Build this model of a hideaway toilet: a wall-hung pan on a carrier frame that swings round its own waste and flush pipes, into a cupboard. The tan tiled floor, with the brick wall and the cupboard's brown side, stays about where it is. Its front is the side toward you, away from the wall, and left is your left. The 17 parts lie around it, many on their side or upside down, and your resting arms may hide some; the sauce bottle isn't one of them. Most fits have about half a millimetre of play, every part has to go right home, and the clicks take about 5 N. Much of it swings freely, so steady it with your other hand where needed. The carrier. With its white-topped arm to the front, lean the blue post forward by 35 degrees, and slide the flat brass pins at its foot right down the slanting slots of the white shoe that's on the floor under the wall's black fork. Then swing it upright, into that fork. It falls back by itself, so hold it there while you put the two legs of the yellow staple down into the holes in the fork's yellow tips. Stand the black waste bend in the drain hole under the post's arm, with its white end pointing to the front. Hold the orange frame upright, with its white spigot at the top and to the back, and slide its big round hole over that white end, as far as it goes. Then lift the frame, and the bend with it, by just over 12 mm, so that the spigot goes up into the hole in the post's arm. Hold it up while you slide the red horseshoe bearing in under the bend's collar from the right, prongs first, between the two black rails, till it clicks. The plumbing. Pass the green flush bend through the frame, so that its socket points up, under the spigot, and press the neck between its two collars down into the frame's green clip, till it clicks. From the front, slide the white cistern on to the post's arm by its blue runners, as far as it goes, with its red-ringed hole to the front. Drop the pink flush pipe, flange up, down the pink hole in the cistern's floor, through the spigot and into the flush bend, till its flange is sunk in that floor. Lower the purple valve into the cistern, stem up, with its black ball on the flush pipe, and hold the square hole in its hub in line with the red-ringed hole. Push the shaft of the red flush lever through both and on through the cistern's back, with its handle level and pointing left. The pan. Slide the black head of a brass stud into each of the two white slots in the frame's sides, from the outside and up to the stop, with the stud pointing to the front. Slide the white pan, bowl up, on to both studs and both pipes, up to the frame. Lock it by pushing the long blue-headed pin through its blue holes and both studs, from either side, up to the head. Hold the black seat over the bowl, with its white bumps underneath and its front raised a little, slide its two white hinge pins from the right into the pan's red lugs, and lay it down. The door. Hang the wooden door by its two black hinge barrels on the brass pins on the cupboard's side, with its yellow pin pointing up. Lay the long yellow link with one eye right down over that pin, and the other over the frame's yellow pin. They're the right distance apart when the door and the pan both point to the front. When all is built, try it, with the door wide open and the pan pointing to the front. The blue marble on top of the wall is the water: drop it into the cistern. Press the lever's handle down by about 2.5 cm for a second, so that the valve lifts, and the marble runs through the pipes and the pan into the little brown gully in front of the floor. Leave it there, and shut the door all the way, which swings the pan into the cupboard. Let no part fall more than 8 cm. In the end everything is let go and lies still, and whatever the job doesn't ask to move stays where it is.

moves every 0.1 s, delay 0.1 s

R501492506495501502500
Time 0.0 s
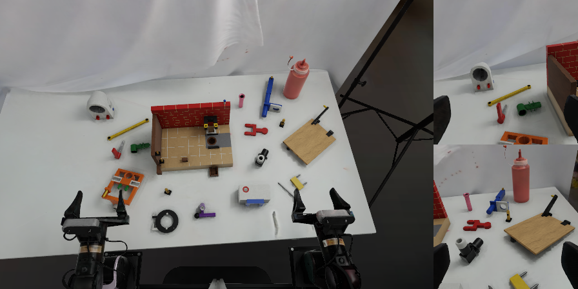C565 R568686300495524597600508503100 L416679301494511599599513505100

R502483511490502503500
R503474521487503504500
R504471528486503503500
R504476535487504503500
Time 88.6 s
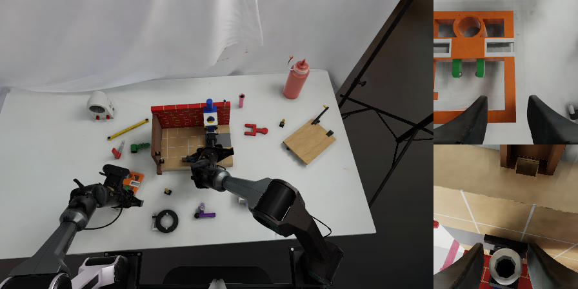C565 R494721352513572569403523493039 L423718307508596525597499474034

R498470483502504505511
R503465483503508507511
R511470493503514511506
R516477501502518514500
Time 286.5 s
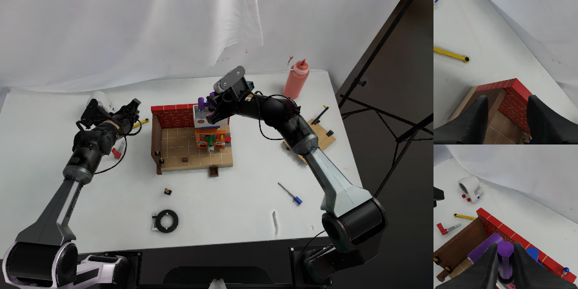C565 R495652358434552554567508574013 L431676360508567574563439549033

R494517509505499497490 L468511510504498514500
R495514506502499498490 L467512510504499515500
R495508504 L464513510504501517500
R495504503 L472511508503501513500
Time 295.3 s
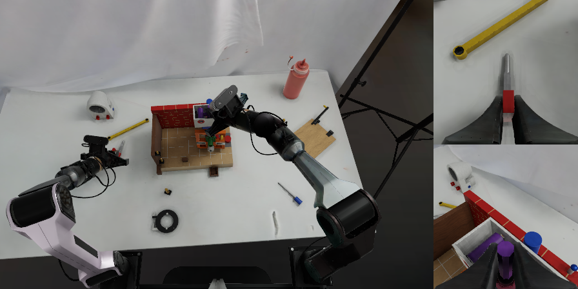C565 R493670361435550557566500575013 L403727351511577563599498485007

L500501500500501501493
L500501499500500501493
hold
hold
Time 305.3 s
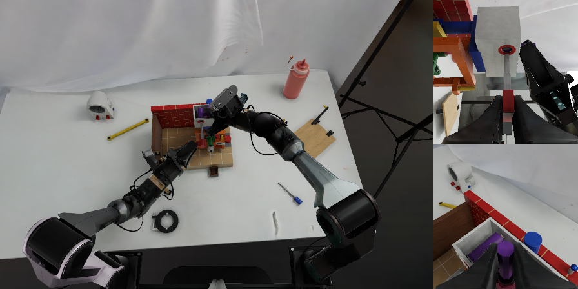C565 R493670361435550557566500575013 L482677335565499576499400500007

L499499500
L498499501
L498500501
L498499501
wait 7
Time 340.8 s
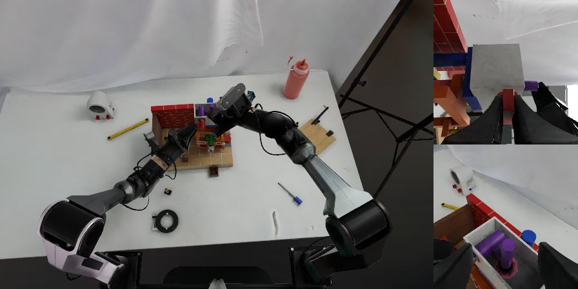C565 R498662357434548558565497576059 L481676350562498578499400499007

R502468478499496505500
R498490483489498509500
R495509486482500511500
R494517488479501512500
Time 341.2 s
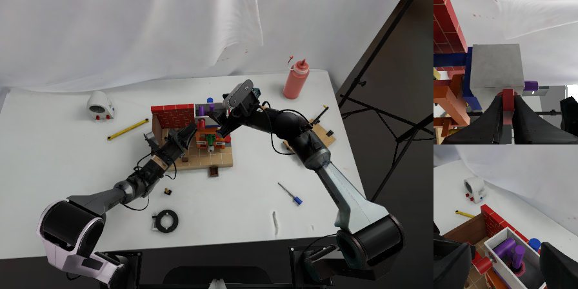C565 R499652351430546554562503578061 L481676350562498578499400499007

R493521489478501512500
R493525489477501512500
R493525489477501512500
R493522489477502512500
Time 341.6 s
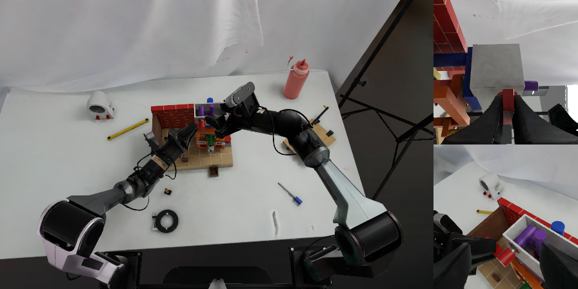C565 R497657348425548545561528574061 L481676350562498578499400499007

R493520489477502512500
R493518489477502512500
R494517489477502513500
R494516489477502513500
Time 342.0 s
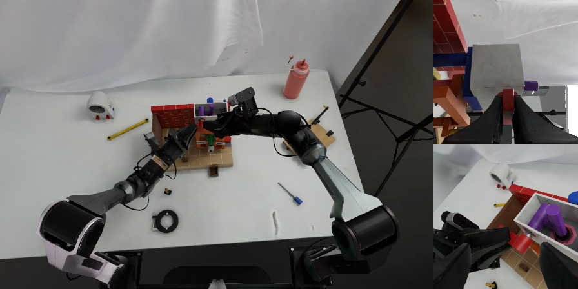C565 R495662345420548535558552562061 L481676350562498578499400499007

R494514489477502513500
R494512489477502513500
R495511490478502513500
R495509490478502514500
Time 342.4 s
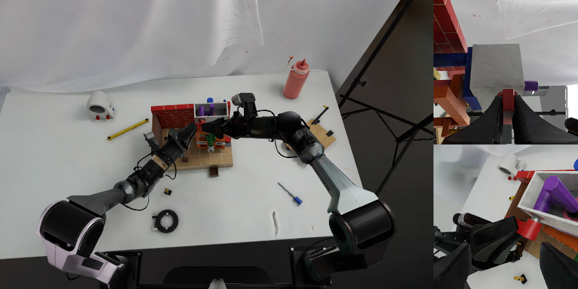C565 R493666342415544527552572545061 L481676350562498578499400499007

R496508491478502514500
R496506492478502514500
R496505493478502514500
R497504493478502514500
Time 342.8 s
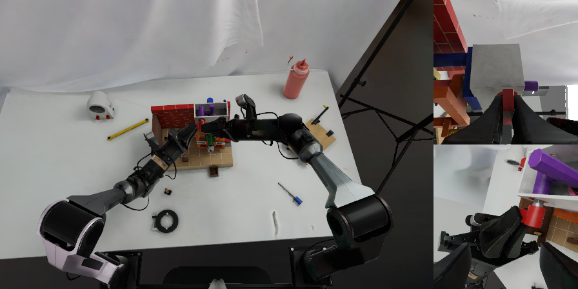C565 R492667340410537521542587525061 L481676350562498578499400499007

R500506493478503514500
R503507493479503514500
R506509493485502510500
R506509493491501506500
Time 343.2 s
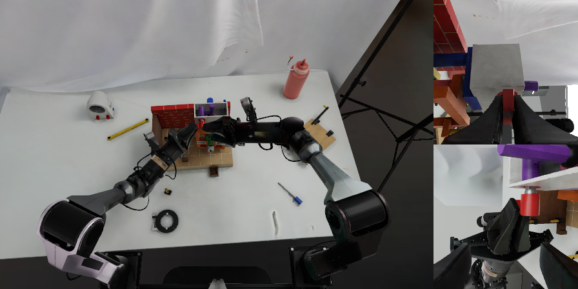C565 R492669339406529518530595503061 L481676350562498578499400499007

R506509493496500503500
R505508494498500502500
R505507494
R505507493
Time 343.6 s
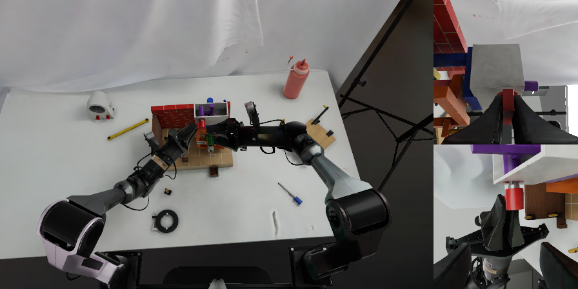C565 R494671338405528518527596497061 L481676350562498578499400499007

R504506493
R502503494
R500500495
R500499496
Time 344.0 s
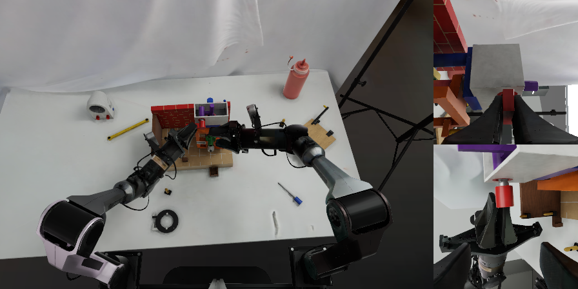C565 R496673337406528518527596497061 L481676350562498578499400499007

R500499496
R500499496
R500499496
R500498498
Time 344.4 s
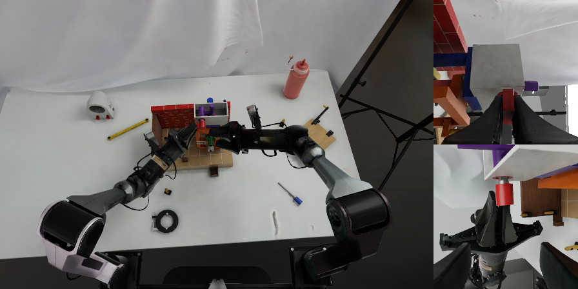C565 R496673337405527517527596497061 L481676350562498578499400499007

R500498499
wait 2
L499500500
L499500500
L498500501
L499500502
L499500503
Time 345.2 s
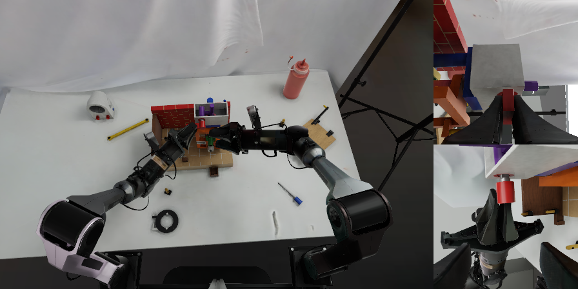C565 R496673336405526517526596497061 L481676350562499578499400499007

L499500504
L499499505
L499500505
L499500505
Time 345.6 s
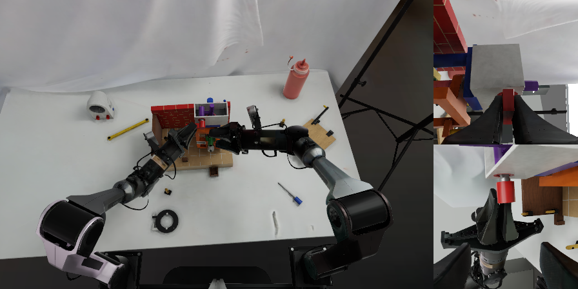C565 R496673336405526517526596497061 L481676351563499578500400498007

L499499505
L499499505
L499500505
L499500505
L499499505
L499500505
L499500505
L499499505
L499499505
L499500505
L499499505
L499499505
L499500503
L499499502
L499499502498499499493
L499499501497499499493
L499498502495499499493
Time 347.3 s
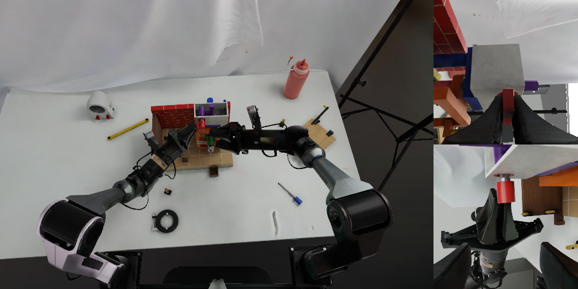C565 R496673336405526517526596497061 L481676351563499578500400498007

L499498502494499499493
L499498502495499499493
L499499501496500499493
L500498500497500498493
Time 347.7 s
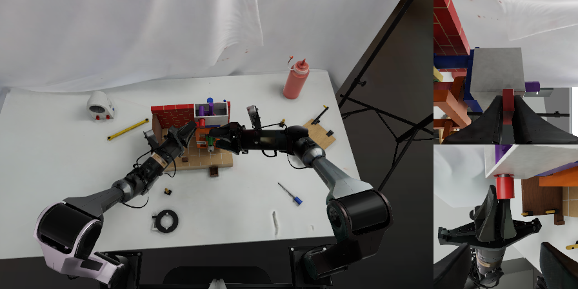C565 R496673336405526517526596497061 L481676352562502578501400502007

L500499500
L500499500
L499499500
hold
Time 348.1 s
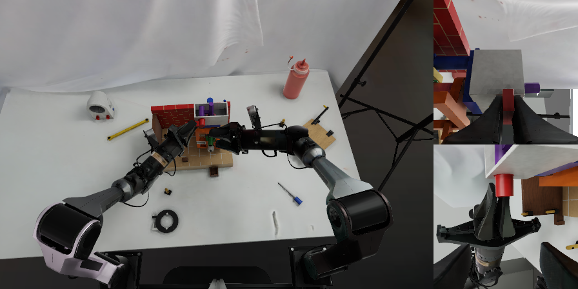C565 R496673336405526517526596497061 L481676352562503578501400503007

hold
hold
hold
hold
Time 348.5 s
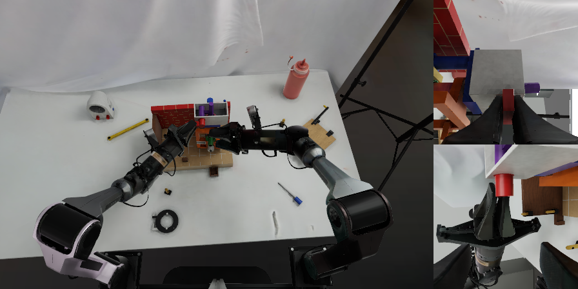C565 R496673336405526517526596497061 L481676352562503578500400504007

L499500501
hold
L500499501
hold
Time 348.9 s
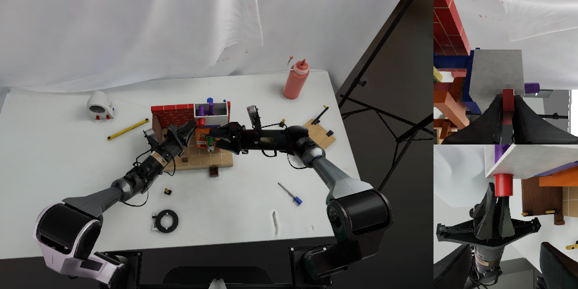C565 R496673336405526517526596497061 L481676352562503578499400505007

hold
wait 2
L500500501500500500517
L500500501500500500517
L500501500500500501512
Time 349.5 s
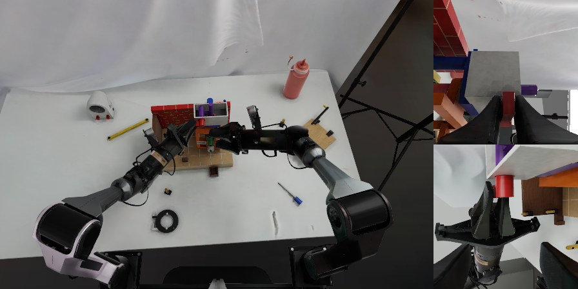C565 R496673336405526517526596497061 L481675353562502578499400503017

L500507497
L500507496
L500507497
L500507497
L500506497
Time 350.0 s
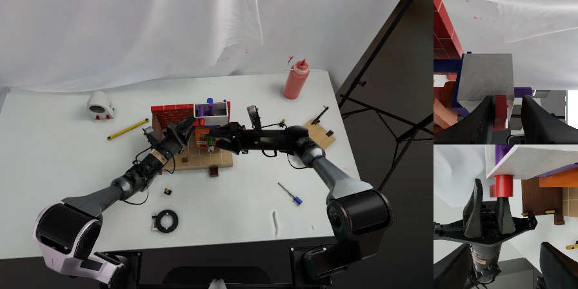C565 R496673336405526517526596497061 L481674353562501579498400503023

L500505498
L495505492
L491504487
L490503485
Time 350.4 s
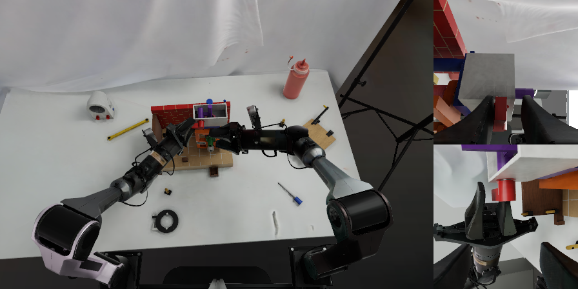C565 R496673336405526517526596497061 L480675352562502579499400504023

L493502489
L494502491
L495502491
L495502491
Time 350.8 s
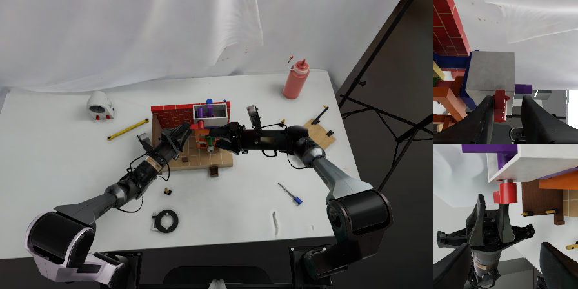C565 R496673336405526517526596497061 L476675348561502579499400504023

L496502492
L496502492
L495502492
L496502493
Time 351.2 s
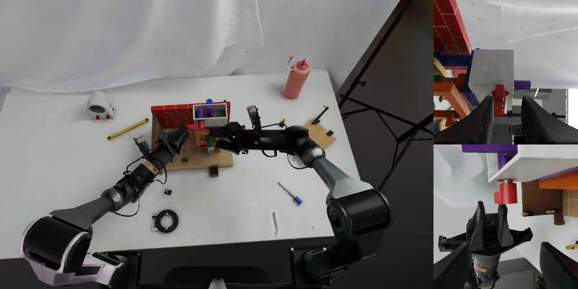C565 R496673336405526517526596497061 L475675346561502579499400503023

L498502495
L500502497
L501502498
L501502498
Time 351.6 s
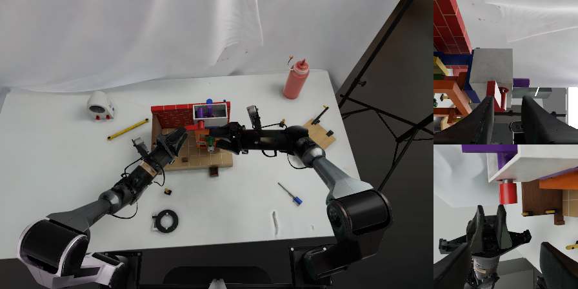C565 R496673336405526517526596497061 L474675345561502579500400503023

L501503498
L501502499
hold
hold
hold
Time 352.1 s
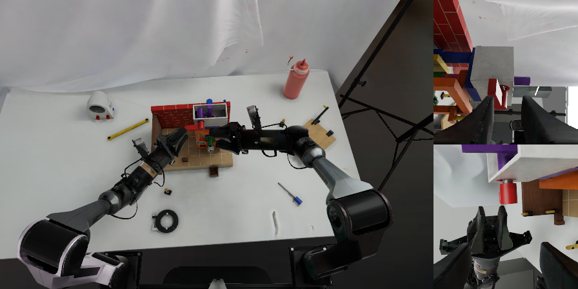C565 R496673336405526517526596497061 L474675344562502578499400503023

hold
L503503497500499500476
L506505495500497500476
L511505495500494500490
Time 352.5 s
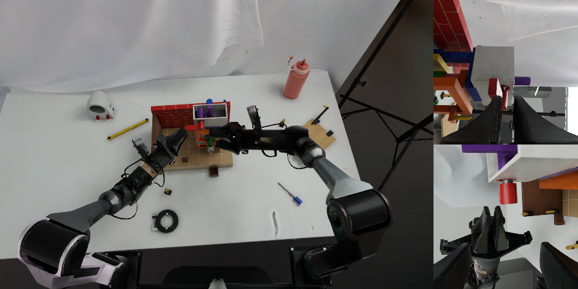C565 R496673336405526517526596497061 L475675344561502579499400504000

L514505498501491500500
L515506500500490501500
L515507501500489501500
L516505502500490501500
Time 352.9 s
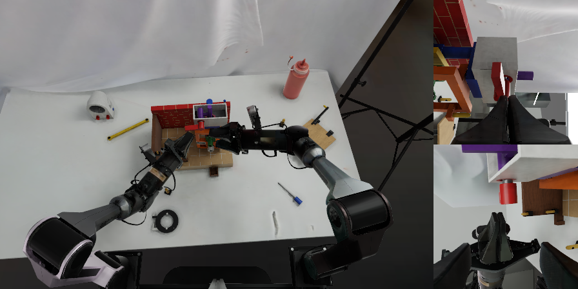C565 R496673336405526517526596497061 L479676342555502584498400503000

L517503504500491501500
L517500506500495501500
L518500507
L513501505
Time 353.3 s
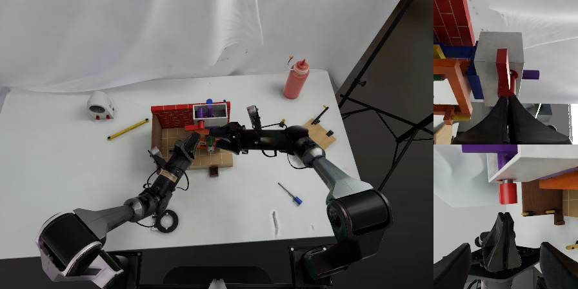C565 R496673336405526517526596497061 L484677344548501588498400503000

L511503503
L508504503
L509504504
L509503504
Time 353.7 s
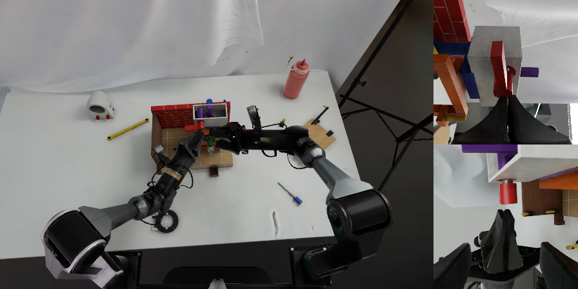C565 R496673336405526517526596497061 L486676345548501588498400502000

L507503505
L504503506499499501500
L503503506
L503503507
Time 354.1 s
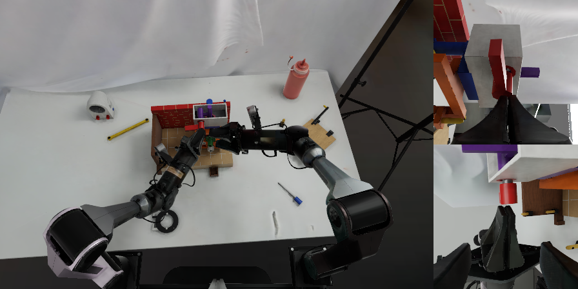C565 R496673336405526517526596497061 L487676346547501588497400502000

L502503508
L502503508
L501503508
L502503508
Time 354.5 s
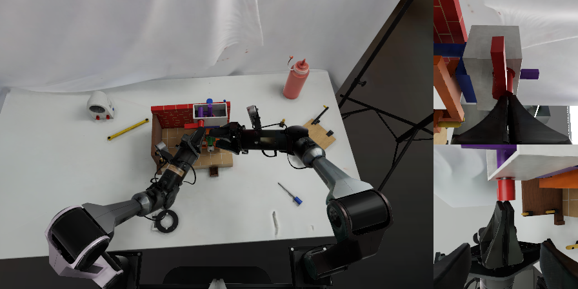C565 R496673336405526517526596497061 L488676347547500588497400502000

L502503506
L502504505
L501504504
L501504504
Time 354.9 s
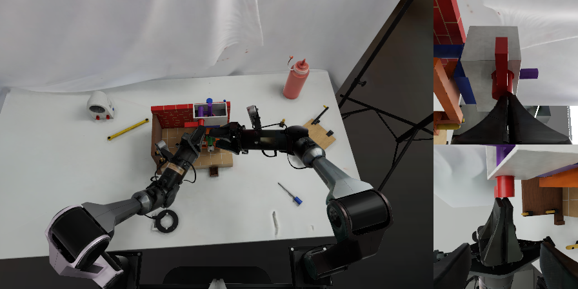C565 R496673336405526517526596497061 L488675348547501588497400502000

L501504504
L501504504
L501505504
L500504503
L499504502
L499504502
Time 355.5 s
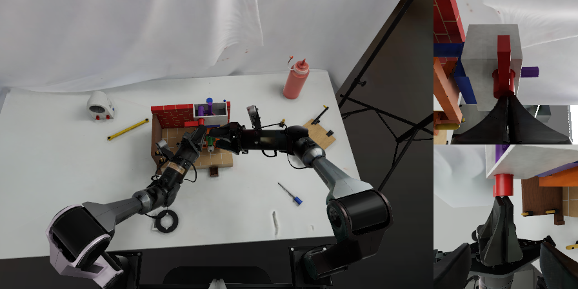C565 R496673336405526517526596497061 L488675349548501588498400502000

L499504502
L499504502
L499503502
L499504501
L499504501
L499504501
L499504501
L499504501
L501502498500500501500
L502501495500501500500
L502502493
L502503491
L499503480500501501534
L496503470500501503534
L500504468502504509523
L507501470505507514505
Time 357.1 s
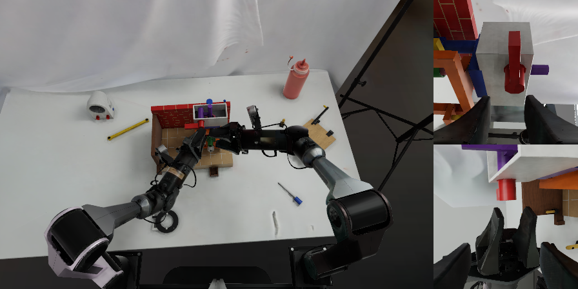C565 R496673336405526517526596497061 L488679344548505588501400505031

L511504474506510519500
L514507475506512521500
L514508474506513521500
L514509473507513521500
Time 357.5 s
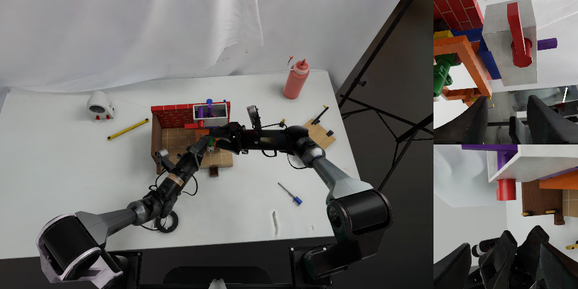C565 R496673336405526517526596497061 L490682339553513584521402501033

L513509473507513521500
L512509473508514521500
L510509473508514520500
L510509473508514520500
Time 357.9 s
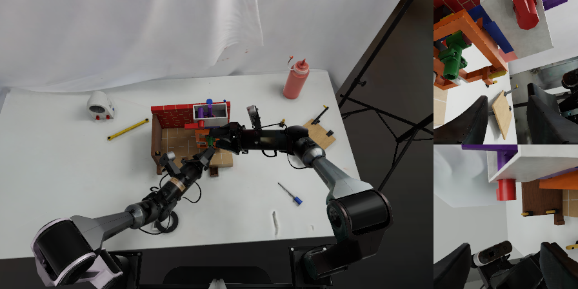C565 R496673336405526517526596497061 L493687333559523577543410493033

L508509473508515520500
L507509473509515520500
L505510473509515519500
L505510474509515519500
